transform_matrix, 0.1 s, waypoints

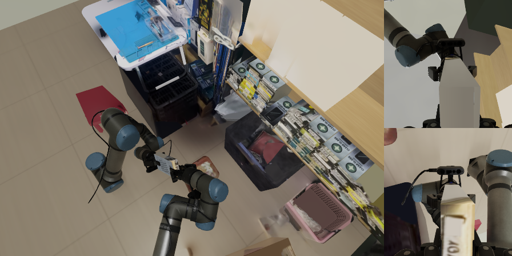R 346 4 450, -24 71 -66, -94 0 34, 32. L 316 97 364, 24 -69 68, 94 -1 -33, 31. Camera 249 -277 1462, 26 36 -90, 82 -57 0
right matrix: -0.236 -0.942 -0.239 0.346 -0.705 -0.003 0.709 0.004 -0.668 0.336 -0.664 0.450; gripper: 0.032
left matrix: -0.234 0.943 0.236 0.316 -0.722 -0.005 -0.692 0.097 -0.651 -0.332 0.682 0.364; gripper: 0.031

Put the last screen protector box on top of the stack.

right matrix: -0.240 -0.942 -0.236 0.345 -0.697 -0.002 0.717 0.004 -0.676 0.337 -0.656 0.449; gripper: 0.000
left matrix: -0.232 0.944 0.237 0.315 -0.726 -0.006 -0.688 0.098 -0.648 -0.331 0.686 0.365; gripper: 0.070
